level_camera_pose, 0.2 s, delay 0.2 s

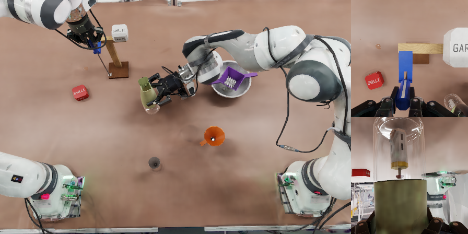R -137 919 413, -89 23 -40, 41 0 -91, 68. L -334 776 576, 0 100 2, 100 0 9, 18. Camera 1055, -1 94 33, 100 1 0
R466730353411523460541500409068 L416694394500600502600500509018

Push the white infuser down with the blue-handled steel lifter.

R466730353411523460541500409028 L417694394500600501600500509000
